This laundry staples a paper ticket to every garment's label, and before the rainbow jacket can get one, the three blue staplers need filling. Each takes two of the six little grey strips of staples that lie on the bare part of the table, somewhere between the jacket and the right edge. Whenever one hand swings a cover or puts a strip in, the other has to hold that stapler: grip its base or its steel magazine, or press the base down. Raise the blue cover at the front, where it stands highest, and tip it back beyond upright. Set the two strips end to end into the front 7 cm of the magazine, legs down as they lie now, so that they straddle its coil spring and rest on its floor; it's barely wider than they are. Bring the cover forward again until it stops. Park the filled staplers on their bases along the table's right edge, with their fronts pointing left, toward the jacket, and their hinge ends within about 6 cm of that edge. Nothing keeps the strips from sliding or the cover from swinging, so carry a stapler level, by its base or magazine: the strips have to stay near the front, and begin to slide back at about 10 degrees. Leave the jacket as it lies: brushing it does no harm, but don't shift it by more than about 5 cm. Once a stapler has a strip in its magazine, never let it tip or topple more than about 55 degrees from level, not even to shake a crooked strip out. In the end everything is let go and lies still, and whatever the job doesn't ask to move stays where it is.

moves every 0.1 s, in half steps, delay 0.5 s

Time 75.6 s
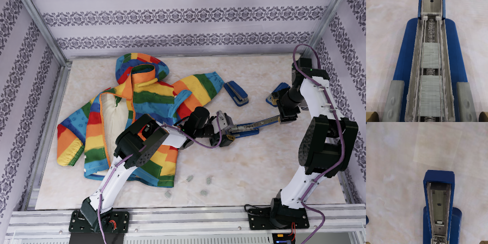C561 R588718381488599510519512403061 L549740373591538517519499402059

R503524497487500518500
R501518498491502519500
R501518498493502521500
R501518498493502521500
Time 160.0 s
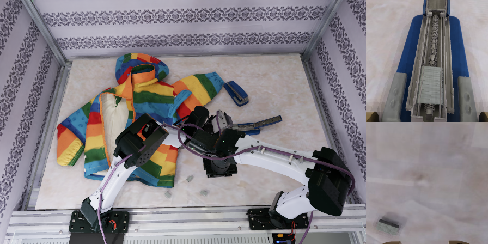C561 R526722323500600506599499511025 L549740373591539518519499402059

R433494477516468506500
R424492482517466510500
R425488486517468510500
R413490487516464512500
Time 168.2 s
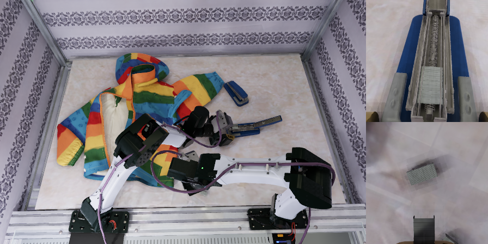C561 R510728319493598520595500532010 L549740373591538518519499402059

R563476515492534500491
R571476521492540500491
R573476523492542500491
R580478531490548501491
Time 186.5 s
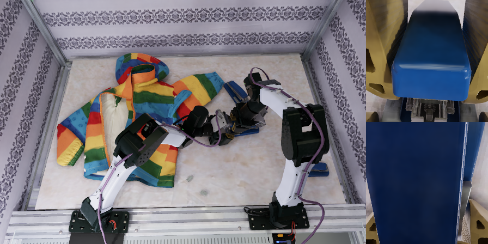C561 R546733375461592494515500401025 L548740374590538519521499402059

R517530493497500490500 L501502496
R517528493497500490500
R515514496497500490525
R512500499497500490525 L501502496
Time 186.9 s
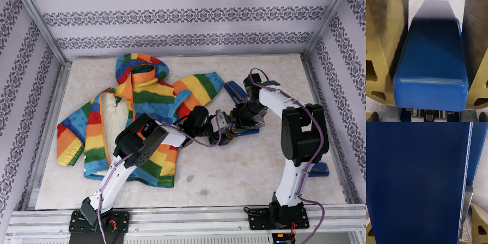C561 R546735374461592494515500401025 L548740374590538519520499402059

R523488502499498484540
R532474503502496479531
R543468504502496472519 L501502498500502500527
R549464505504496470500 L501502498500502500527
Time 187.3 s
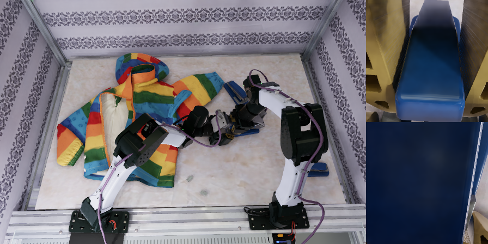C561 R547736374463593494515500401034 L548740374590538519520499402059

R545474504504496463500 L479486500500504500519
R540484501505496459500 L451472512500504500500
R529502500506498463500 L429456508
R519514501506498469500 L417440507
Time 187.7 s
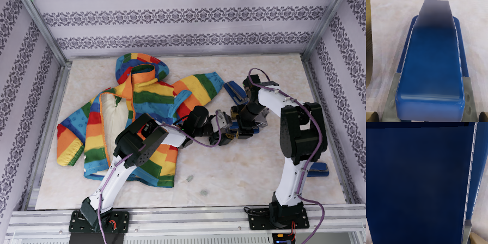C561 R552737375473596494516499401079 L548740374591538518519499402066

R506514500505500480500 L437438514
R502526499503502489500 L451428516505500495500
R499536498501502496500 L459418516510500491500
R496528499 L469418517512500490500
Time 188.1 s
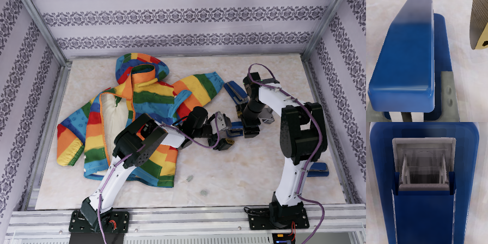C561 R559737376491600496517498401079 L545740371591539513515499401084

R492516502 L486420523513498488500
R490504503 L502422529516498485500
R490504503 L506422529518498484500
R491504505 L506422529518498484500
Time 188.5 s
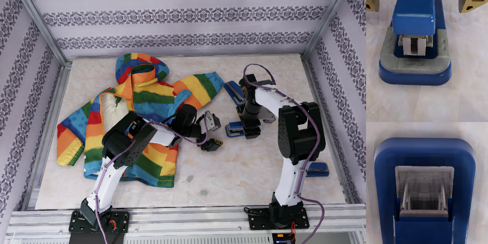C561 R561740376500600497518497402079 L534739369589545510514493401084

R490504503 L506422529518498484500
R490502503 L508424529520498484500
R490498503 L512428526520500484500
R491498505504502501461 L514440519518502484500
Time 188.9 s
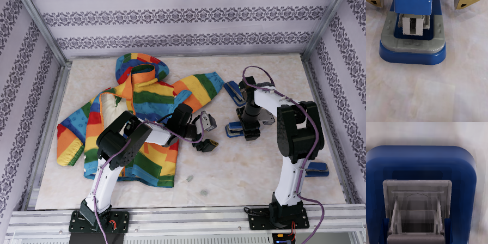C561 R561741376500600496518496402079 L531739368588546509515491401084

R490498503504502501461 L514456513515502487500
R492498500502502501478 L512472511512502490500
R492498500502502499485 L509480508509502493500
R491498498502502499485 L508484506507502496500
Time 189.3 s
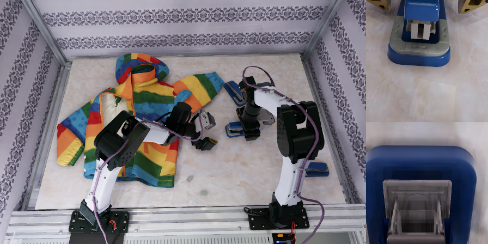C561 R561741376500600496518496402079 L530735370588545511516492402084

R491498498502502499485 L505488505
R492498500 L505492505
R492498500 L504494505
R492474500 L503494503
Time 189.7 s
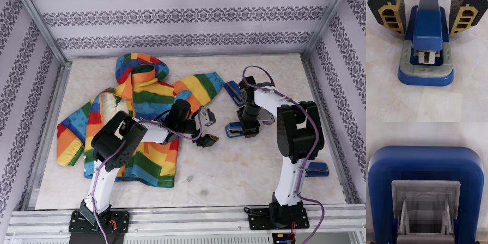C561 R561741376500600497518497402056 L531731371590541512515496401084

R492450500
R518442491501504504490
R546436485501504504490
R571440480503506503490
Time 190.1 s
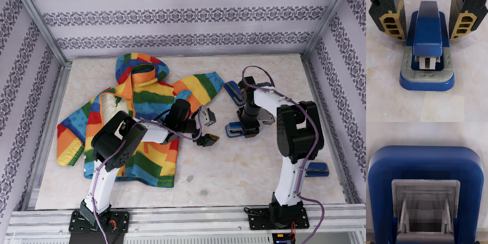C561 R561741376501600497518497402056 L532730372591540513515498401084

R588444475505506505490
R581454469
R576464468503498503490
R575466470503496503490
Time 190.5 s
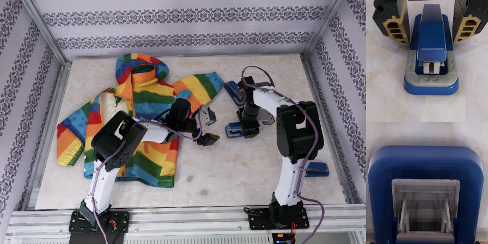C561 R562740375502600495516495401056 L532730372591540513515498401084

R568466474505496503490
R574464477507498504490
R576462476509496504490
R571464480509496504490
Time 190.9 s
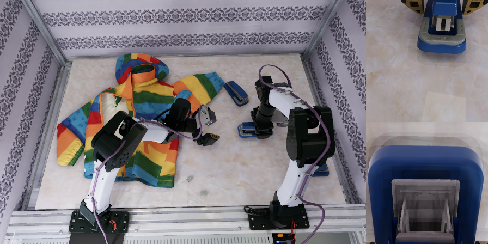C561 R576738372501600496509496401056 L532730372591540513515499401084

R574464481509496502490
R574466481509496502490
R567468481509496502490
R573468479509496502490
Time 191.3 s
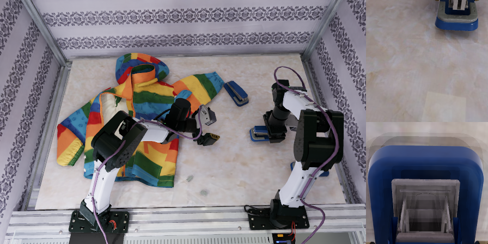C561 R588738367501600494506494400056 L532730372591540513515499401085

R575466479511496501490
R570466482511494501490
R568466485511494501490
R559468489511494501490
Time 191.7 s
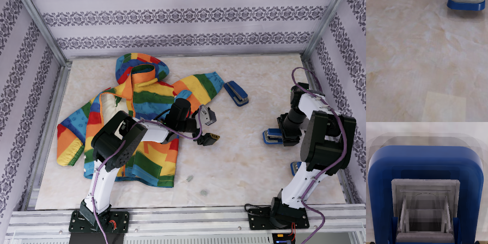C561 R600738363500600494502494400056 L532730372591540513515499401085

R554468493510494499490
R548468499510494499490
R533478505510494499490
R522486512510492499490
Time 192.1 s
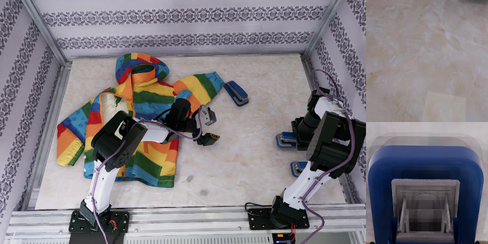C561 R612738359499600494500494400056 L532730372591540513515499401085

R515492516510494499490
R511498518510494499490
R510502514508496500490
R507508509507496502490
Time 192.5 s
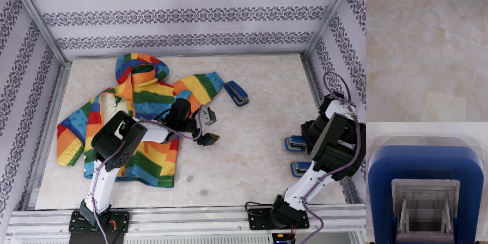C561 R618737356499600494499494400056 L532730372591540513515499401085

R505512505505496503490
R505510503505496503490
R505504505505496503490
R506498507505496503490
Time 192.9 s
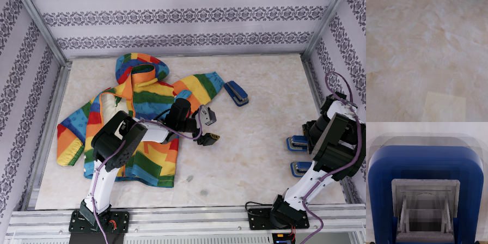C561 R619738357500600496500496400056 L532730372591540513515499401085

R505496505505496503490
R505494505505496503490
R505492505505496503490
R504494505
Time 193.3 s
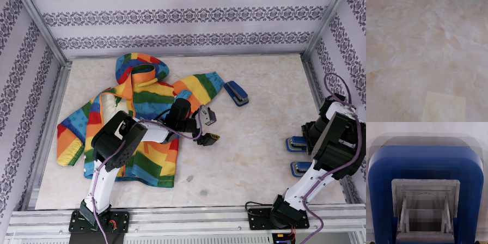C561 R619740357500600496500496400056 L532730372591540513515498401085

R500494506
R498494507
R500494506
R502494506
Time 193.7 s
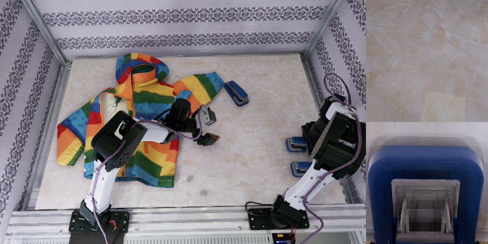C561 R620740357500600496501496400056 L532730372591540513515498401085

R502494506
R502494506
R504494505
R504494505
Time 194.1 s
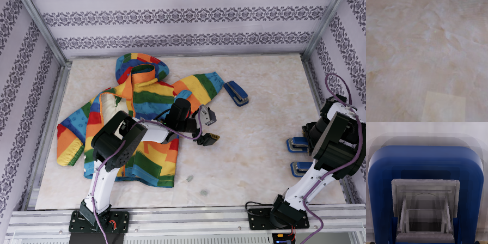C561 R620740357499600497503497400056 L532730372591540513515498401085

R504494505
R503494503
R501496502
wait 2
R500504500
